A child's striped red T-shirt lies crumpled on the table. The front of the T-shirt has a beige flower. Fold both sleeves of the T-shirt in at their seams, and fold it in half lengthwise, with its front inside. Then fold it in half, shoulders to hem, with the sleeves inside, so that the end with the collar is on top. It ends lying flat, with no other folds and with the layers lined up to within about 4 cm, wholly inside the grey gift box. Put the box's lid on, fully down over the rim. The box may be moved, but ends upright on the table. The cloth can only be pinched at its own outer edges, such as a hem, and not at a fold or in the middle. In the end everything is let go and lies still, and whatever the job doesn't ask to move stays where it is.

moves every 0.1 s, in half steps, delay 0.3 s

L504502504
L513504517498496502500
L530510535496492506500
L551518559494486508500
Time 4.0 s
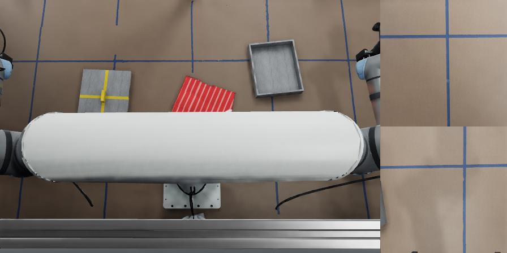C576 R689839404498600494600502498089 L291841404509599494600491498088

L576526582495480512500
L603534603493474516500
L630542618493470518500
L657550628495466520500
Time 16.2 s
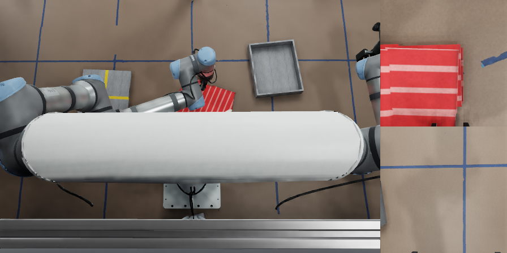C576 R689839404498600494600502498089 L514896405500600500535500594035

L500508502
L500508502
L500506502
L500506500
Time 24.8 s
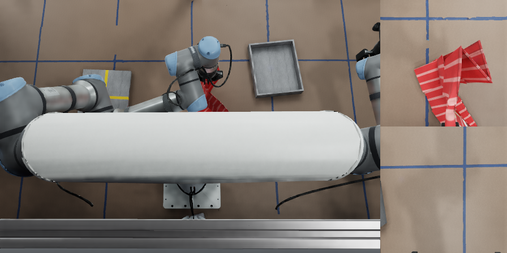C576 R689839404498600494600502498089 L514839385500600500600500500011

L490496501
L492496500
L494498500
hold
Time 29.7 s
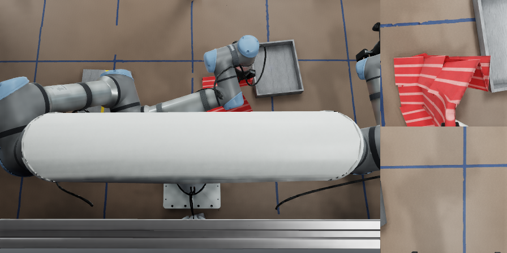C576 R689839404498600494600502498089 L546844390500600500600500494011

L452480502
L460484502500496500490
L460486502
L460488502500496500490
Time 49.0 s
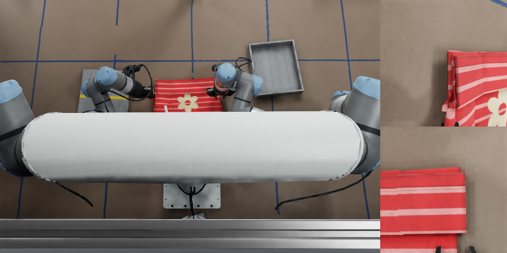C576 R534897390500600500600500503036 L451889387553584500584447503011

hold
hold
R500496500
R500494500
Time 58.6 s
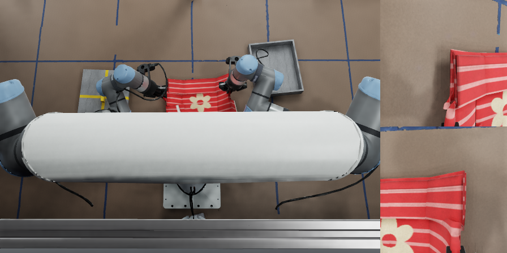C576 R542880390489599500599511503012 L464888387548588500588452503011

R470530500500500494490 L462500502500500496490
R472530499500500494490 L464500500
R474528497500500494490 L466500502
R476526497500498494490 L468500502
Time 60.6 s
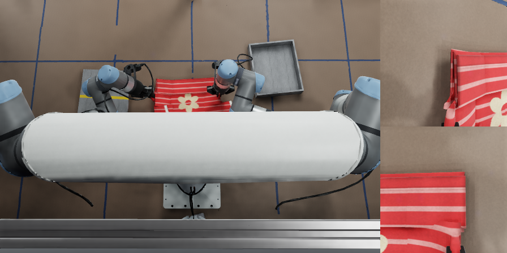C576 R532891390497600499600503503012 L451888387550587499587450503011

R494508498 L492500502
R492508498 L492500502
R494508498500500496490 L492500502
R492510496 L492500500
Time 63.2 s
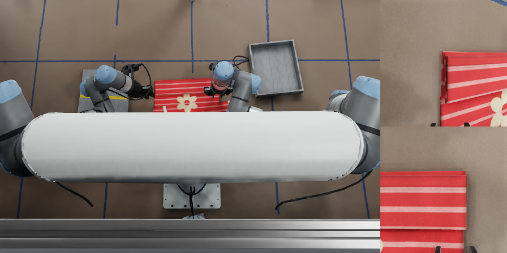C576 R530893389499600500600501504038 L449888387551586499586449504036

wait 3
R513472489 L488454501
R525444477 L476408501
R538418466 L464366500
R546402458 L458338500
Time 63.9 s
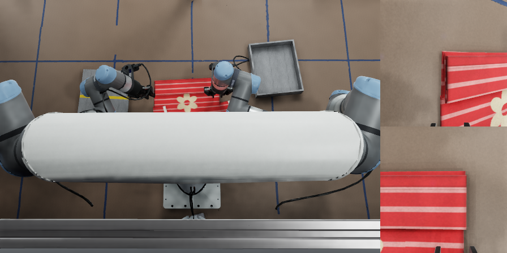C576 R530893389499600500600501504038 L449888387551586499586449504036

R536420466 L466368500
R527444475 L476406499
R515468485 L486446499
R510484492 L492474498
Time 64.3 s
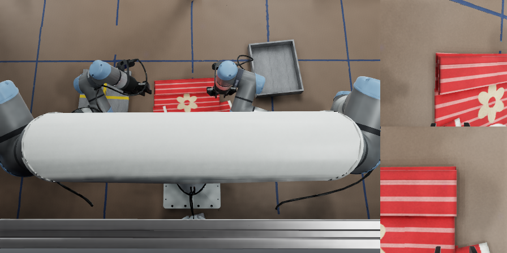C576 R534884386499600500600501504038 L445874387551586499586449504036

R506492496 L498490498
R504498498
L502508500
L502510502
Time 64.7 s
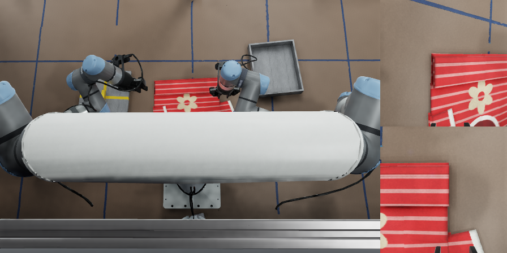C576 R536879384499600500600501504038 L443865387551586499586449504036

L502512502
L502510500
L504508500
L502504500
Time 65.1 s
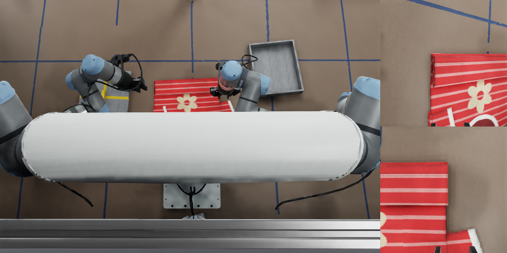C576 R537879383499600500600501504038 L442864387551586500586449504036

hold
hold
hold
hold
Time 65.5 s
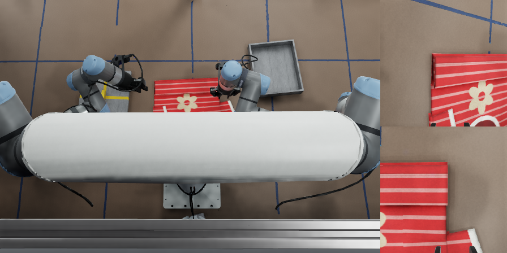C576 R537879383499600500600501504038 L443865387551586499586449504036

hold
R517504481500488500500
R557516439500462500500
R599522399500436500500
R608522386500430500500
R587514409500444500500
R557508439500462500500
R532502466500478500500
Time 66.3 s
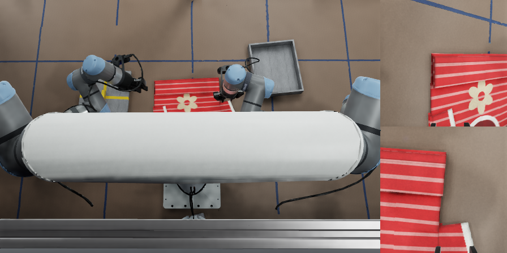C576 R542881378499600500599501516038 L443865387551586499586449504036

R515502483500488500500
R508500492
R504500494
R502500496
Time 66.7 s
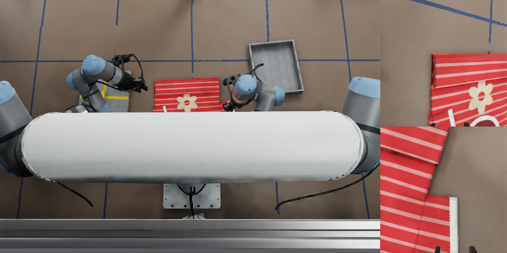C576 R550882369500600499594501534038 L443865387551586499586449504036

hold
hold
hold
hold
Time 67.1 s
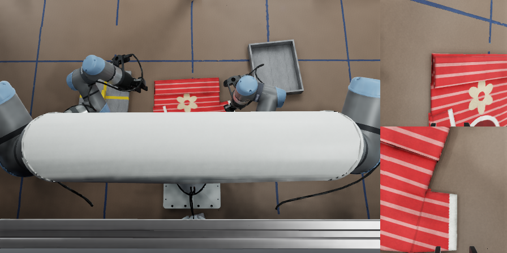C576 R551882368500600499593501537038 L443865387551586499586449504036

hold
R498512502
R498522504
R498530506502502500500
R498534506
R498534504
R498534504
R498532504
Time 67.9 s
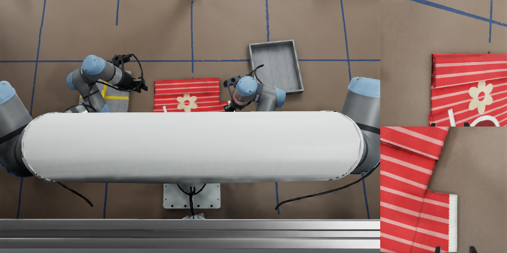C576 R551884369500600500593501536038 L443865387551586499586449504036

R498528504
R498526504
R498524502
R498520502
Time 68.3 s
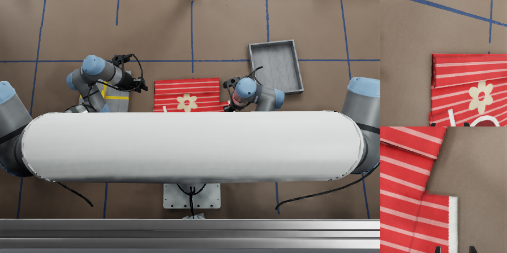C576 R551889369500600500593500536038 L443865387551586499586449504036

R498518502
R498516502
R500516500
R500514500
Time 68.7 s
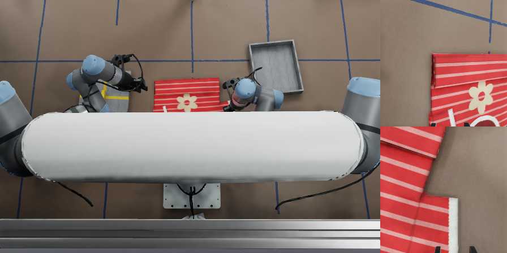C576 R551891369500600500593500536038 L443865387551586499586449504036

R500514500
R500512500
R500512500
R500510500
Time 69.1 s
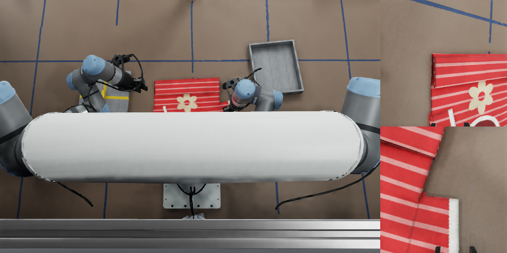C576 R551893370500600500593500536038 L443865387551586499586449504036

R498510500
R498508500
R498508500
R500508500
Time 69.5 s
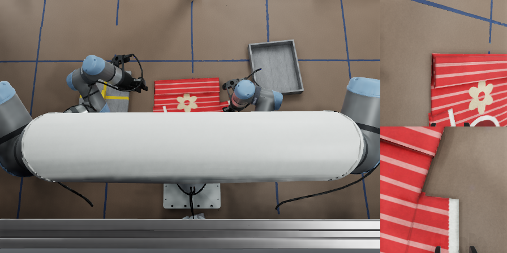C576 R551894370500600500593500536038 L443865387551586499586449504036

R500508500
R500508500
R500510500
R500510500
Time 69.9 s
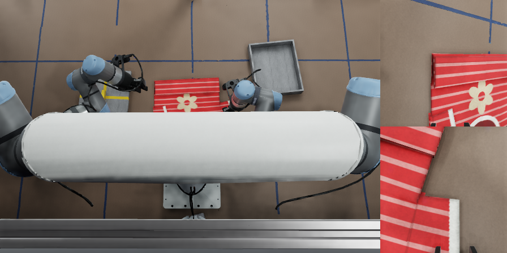C576 R551895370500600500593500536038 L443865387551586499586449504036

R500508500
R500506500
R500504500500500500463
R498502500500500500463
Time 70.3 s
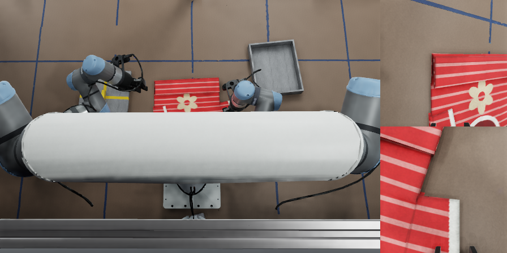C576 R551896370500600500593500536038 L443865387551586499586449504036

R498500500500500500463
hold
R500500500500500500475
R500500500500500500489
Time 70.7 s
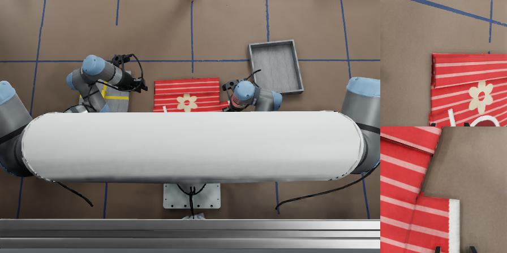C576 R551896370500600500593500536025 L443865387551586499586449504036

R502500500500500500489
R500500500500500500489
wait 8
R498490500496502498490
R496480500492504496490
R488452499480510493490
R482426499472514491490
R468410498463522490490
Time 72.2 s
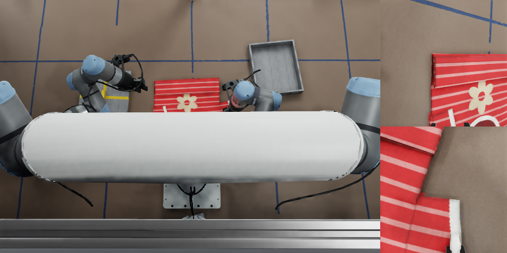C576 R551896369500600500593500536012 L443865387551586499586449504036

R456398494459528488490
R452414494468528492490
R450432497474528493490
R450450497482526497490
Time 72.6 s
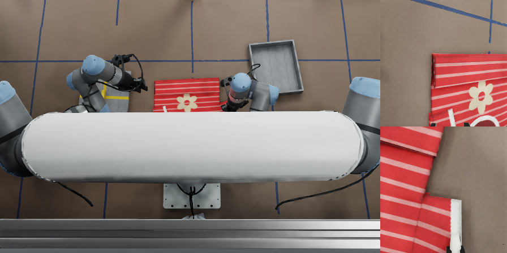C576 R549889369503599489595500530012 L443865387551586499586449504036

R452464498486524497490
R454472498490522499490
R462478500492518498490
R462484500496518498490
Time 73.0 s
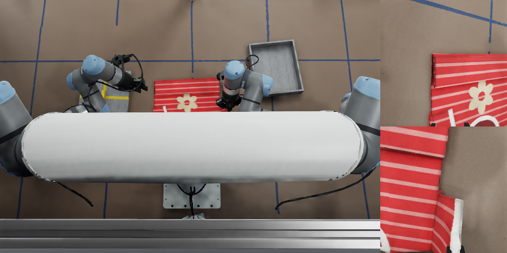C576 R543881368504597477598500519012 L443865387551586499586449504036

R460490500496518498490
R458492500498520500490
R456496500498520500490
R454496498500520500490
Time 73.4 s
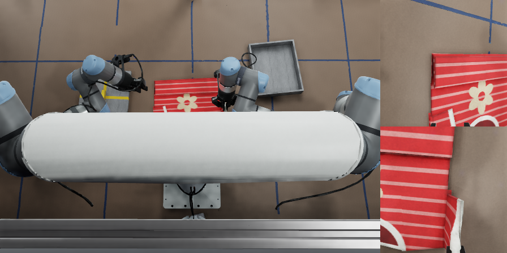C576 R537878368503596473599500511012 L443865387551586499586449504036

R458498496500518500490
R462502498502516500490
R466506498502514500490
R468508500504514500490
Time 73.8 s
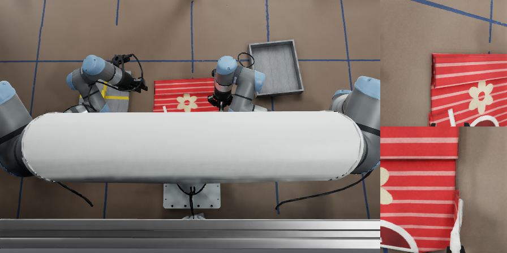C576 R533877368501596473600500503012 L443865387551586499586449504036

R472510499504512500490
R474510499504512500490
R476510499504510500490
R478508499504508500490
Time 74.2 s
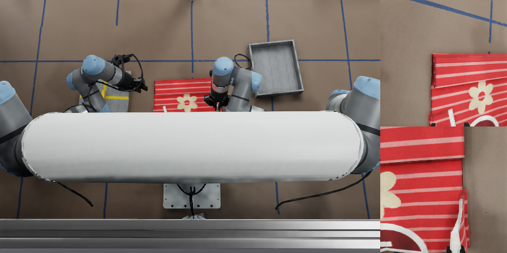C576 R528878368499596473600500497012 L443865387551586499586449504036

R480508499504508500490
R482506499504506500490
R484506499502506500490
R486506499502506500490
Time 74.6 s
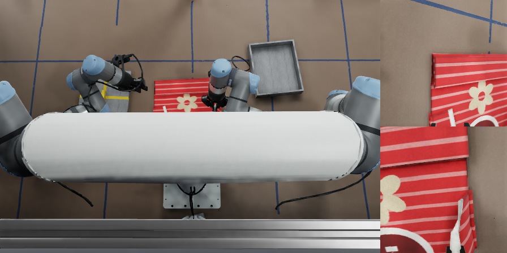C576 R526879367498597475600500492012 L443865387551586499586449504036

R486504499
R488504501
R490504501502504500490
R490504501
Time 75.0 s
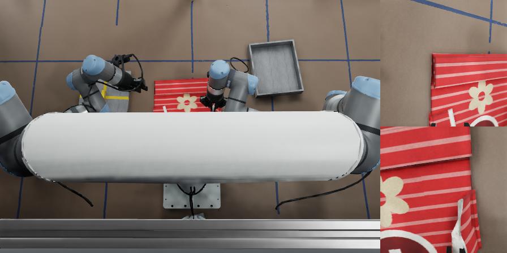C576 R524880367498597476599500489012 L443865387551586499586449504036

R492504500
R492504500502504500490
R492504500
R492504500
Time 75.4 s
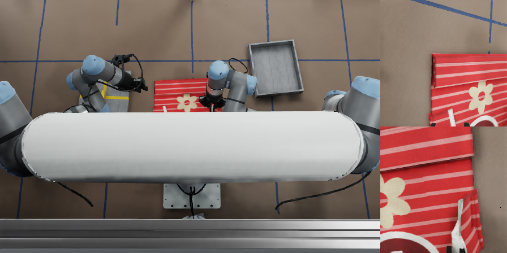C576 R523880367497597477599500488012 L443865387551586499586449504036

R492504500502504500490
R492504498
R492506498
R492506498502504500490
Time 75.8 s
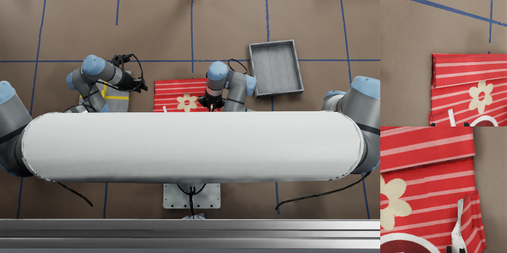C576 R522881367497597478599500487012 L443865387551586499586449504036

R494506498
R496504500
R498504500
hold
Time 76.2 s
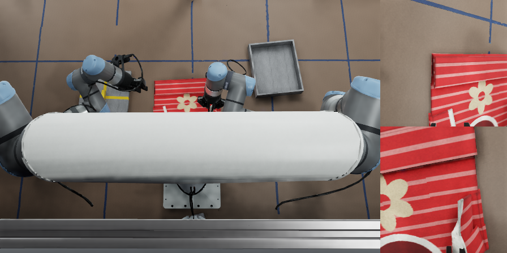C576 R521881367497598478599500485012 L443865387551586499586449504036

hold
hold
R500502498502500500525
R500502498500500500525
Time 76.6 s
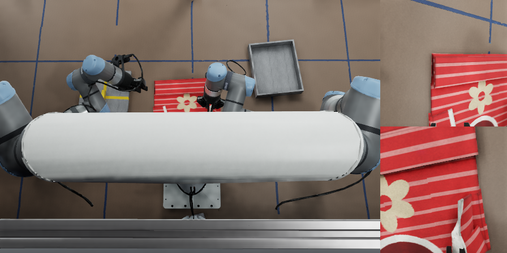C576 R520881367496598479599500484011 L443865387551586499586449504036

R500502498500500500525
R502502498500500500525
R502502500500500500517
hold
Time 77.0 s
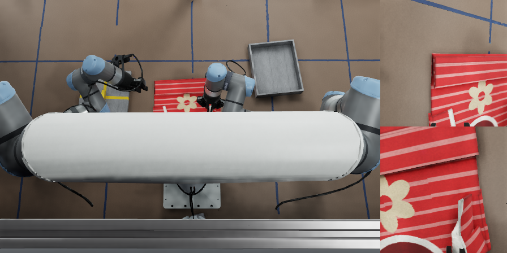C576 R520881367496598479599500484015 L443865387551586499586449504036

hold
hold
hold
hold
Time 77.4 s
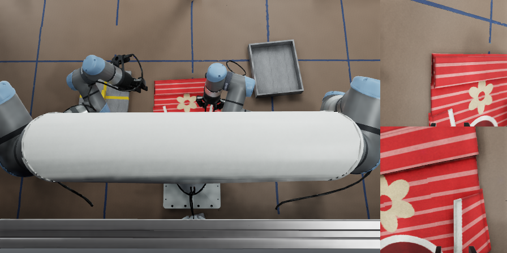C576 R520882367496598479599500484036 L443865387551586499586449504036

hold
hold
hold
hold
